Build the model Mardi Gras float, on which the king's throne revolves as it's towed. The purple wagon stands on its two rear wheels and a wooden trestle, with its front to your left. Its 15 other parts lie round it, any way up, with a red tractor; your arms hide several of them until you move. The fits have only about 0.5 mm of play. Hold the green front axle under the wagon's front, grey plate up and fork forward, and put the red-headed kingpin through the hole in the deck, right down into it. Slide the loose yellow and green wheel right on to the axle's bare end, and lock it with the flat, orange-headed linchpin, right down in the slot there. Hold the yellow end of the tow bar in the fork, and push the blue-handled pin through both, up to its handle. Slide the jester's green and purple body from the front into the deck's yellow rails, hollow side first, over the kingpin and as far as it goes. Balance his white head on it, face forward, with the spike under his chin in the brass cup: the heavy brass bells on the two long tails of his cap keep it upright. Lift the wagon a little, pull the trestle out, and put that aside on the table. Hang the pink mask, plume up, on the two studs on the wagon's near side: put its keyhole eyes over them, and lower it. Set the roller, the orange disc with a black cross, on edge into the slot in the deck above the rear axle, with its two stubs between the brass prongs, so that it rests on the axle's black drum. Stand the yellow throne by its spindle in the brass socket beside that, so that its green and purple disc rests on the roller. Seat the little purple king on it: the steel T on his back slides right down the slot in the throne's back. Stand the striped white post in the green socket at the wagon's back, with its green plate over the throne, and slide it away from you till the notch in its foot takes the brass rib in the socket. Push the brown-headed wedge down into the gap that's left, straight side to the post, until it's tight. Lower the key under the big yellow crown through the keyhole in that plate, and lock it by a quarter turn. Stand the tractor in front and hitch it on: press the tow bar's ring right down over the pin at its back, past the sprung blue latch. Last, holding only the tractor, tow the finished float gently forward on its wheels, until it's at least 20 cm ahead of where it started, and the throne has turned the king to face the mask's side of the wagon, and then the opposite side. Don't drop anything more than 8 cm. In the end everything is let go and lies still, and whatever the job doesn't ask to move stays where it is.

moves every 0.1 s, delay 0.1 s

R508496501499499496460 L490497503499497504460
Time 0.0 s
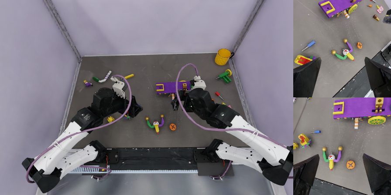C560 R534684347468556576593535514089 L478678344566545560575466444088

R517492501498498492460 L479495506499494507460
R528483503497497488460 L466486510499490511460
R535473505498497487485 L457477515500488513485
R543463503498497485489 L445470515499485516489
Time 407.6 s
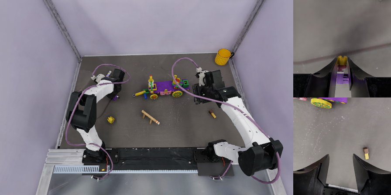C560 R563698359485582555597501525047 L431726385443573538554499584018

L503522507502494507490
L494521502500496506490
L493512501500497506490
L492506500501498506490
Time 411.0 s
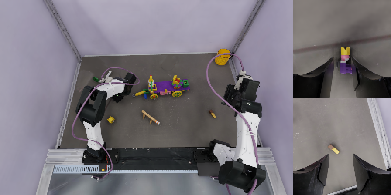C560 R600692352521572566595500469047 L437731383435569533550505587033

R505495499503502499500 L512475490492500491500
R502495500 L508475493489499487500
R501495501 L506477494486499484500
R501495501 L501480494483500480500
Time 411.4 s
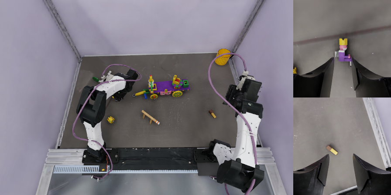C560 R602692352524571566594500466047 L441725382440575529550507586033

R501495500 L499484493481501478500
R501495500 L498487494480502474500
R501496501 L499490496480503472500
R501498501 L498496499483503472500
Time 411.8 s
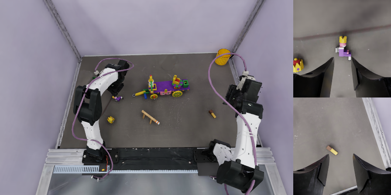C560 R602691352524570567594500466047 L439719384456588517549508587033

L497501500486503472500
L498504500490503475500
L500505502493503477500
L501504504496503480500
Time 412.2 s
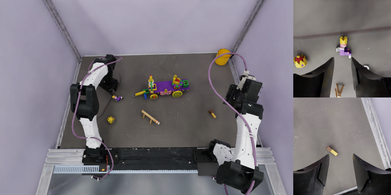C560 R602691352524570568594500466047 L435720386478597505549507587033

L501505505497503481500
L500506506499502484500
L499508507500501487500
L500509505501501491500
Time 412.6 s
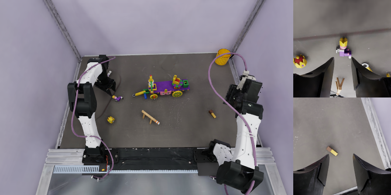C560 R602691352524570568594500466047 L434722386491600501550504587033

L501510503501501494500
L502508502501501496500
L501507500500501497500
L501505499
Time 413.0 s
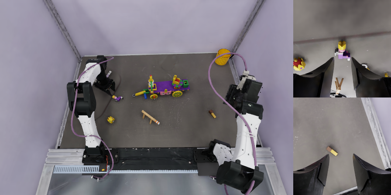C560 R602691352524570568594500466047 L433724387495600501549502587033

L501504499
L501504499
L501504499
L501503499
L501502499
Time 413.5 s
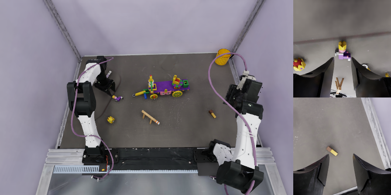C560 R602691352524570567594500466047 L433725387496600500550502587033

hold
hold
hold
hold
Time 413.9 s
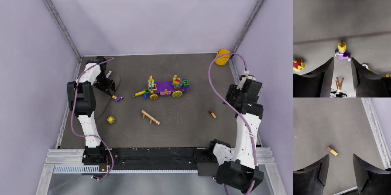C560 R602691352524570567594500466047 L433725387498600500550501586033

hold
L499505501502500500512
L499511503504500499512
L499514503504500499509
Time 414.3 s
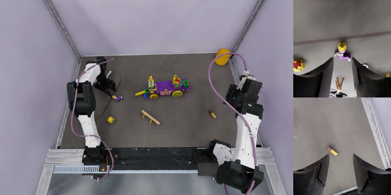C560 R602691352524570567594500466047 L433727387498600500550501586039

L499511505504500499500
L499508508504500499500
L500509507504500500500
L500511505
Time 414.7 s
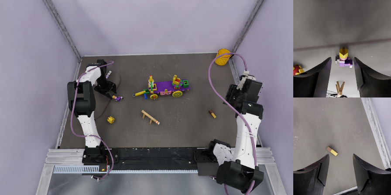C560 R602691352524570567594500466047 L433731386499600501550499586044

L500514502
L500513502500500500500
L500511501
L500507501
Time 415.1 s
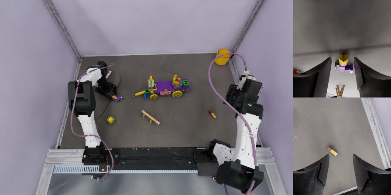C560 R602691352524570567594500466047 L433735386499600501550499586044

L500503501
hold
L500499502
hold
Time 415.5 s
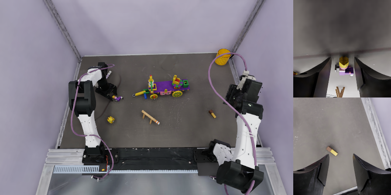C560 R602691352524570567594500466047 L433736386499600501550499586044

hold
L500499501500500500460
L500499501500500500460
L500499501500500500467
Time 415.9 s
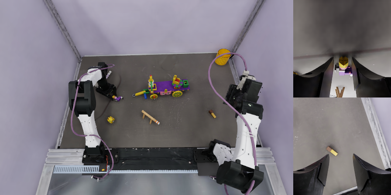C560 R602691352524570567594500466047 L433736386499600501550499586026

L500499501500500500483
L500499500500500500483
L500499500500500500483
L500495499
L500491498499500500490
L502485498499502500490
L504479498500503501490
L508470501502505502490
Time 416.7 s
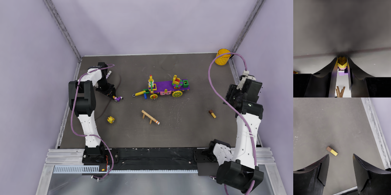C560 R602691352524570567594500466047 L433736386499600500551500586018

L511464501504507503490
L517451502508511504490
L522440503511514505490
L529426506517519508490
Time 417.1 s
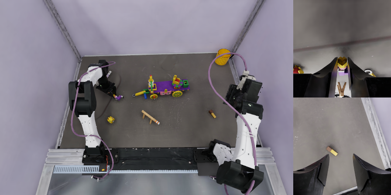C560 R602691352524570567594500466047 L436730386499600502555499583018

L534418508520522509490
L539415508523524511490
L541416507524525511490
L543418508525525512490
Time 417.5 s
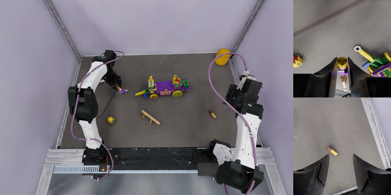C560 R602691352524570567594500466047 L447709390496598521572488568018

L544420509527525512490
L548421512530525512490
L551421513533525512490
L556421517537525511490
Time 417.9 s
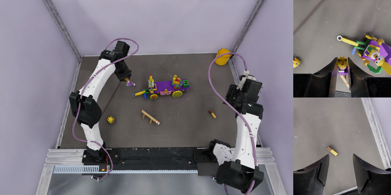C560 R602691352524570567594500466047 L462692392496591542587482546018

L562419523542525509490
L570421525547524507490
L576421527551523504490
L579427523552521501490
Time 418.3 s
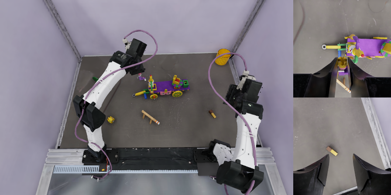C560 R602691352524570567594500466047 L484675396506572569598483509018

L578435519551519499490
L572447516547515497490
L568453513545512494490
L562459510542510491490
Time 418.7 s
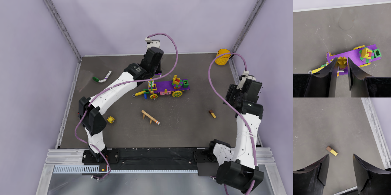C560 R602691352524570567594500466047 L508669399524544587597490479018

L559465507540508489490
L556477505537507488490
L555490503534505489490
L548504501527504491490
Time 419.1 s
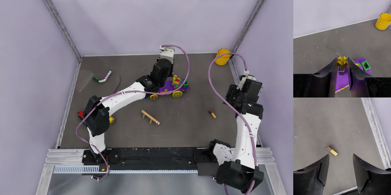C560 R602691352524570567594500466047 L525670400535517592593496465018

L541510499522503491490
L528509498515502492490
L519508497511501493490
L509505498507500494490
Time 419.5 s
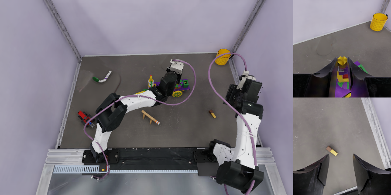C560 R602691352524570567594500466047 L536682400540505591592502460018

L503505499505499495490
L502499498504499495490
L502497497503499496490
L502497497502500497490
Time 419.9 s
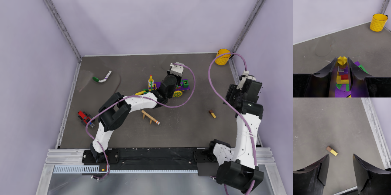C560 R602691352524570567594500466047 L537686401540501591591502460018

L502498497
L502498497
L502497497
L502497497
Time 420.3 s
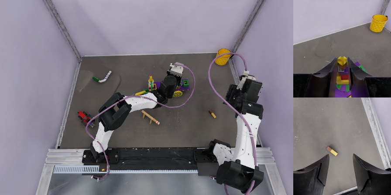C560 R602691352524570567594500466047 L537686401540500592592501460018

L502498497
L502498497
L502498498
L502498498
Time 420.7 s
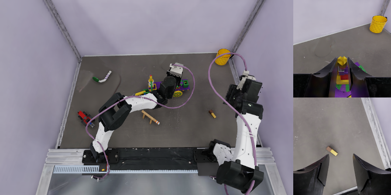C560 R602691352524570567594500466047 L537686401540499592592501460018

L502498499
L501498500
L500497501
L500497501
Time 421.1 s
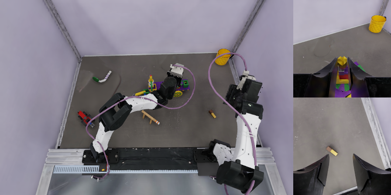C560 R602691352524570567594500466047 L538687400540499591591501460018

L500497501
L500497501
R497497503500497500500 L500497501
R493495507500493501500 L500497501
R490492511501489501500 L500497501
R487488516502486502500 L500497501
R482482522504481502500 L500497501
R478479527505477503500 L500497501
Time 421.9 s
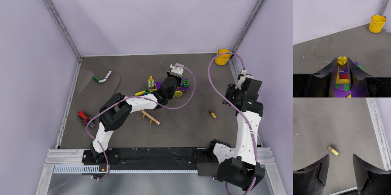C560 R601692354519572567596501473047 L538687400540499591591501460018

R470478534507469503500 L500497501
R463478540509462504500 L500497501
R455479546513455505500 L500497501
R450480551516450506500 L500497501
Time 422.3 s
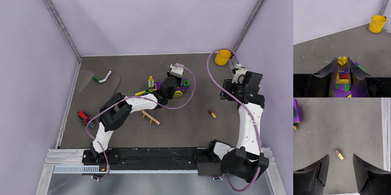C560 R595690362498571570600506497047 L538687400540499591591501460018

R447483551520447507500 L500497501
R445485549523447508500 L500498501
R445489544527448509500
R445490540530448510500
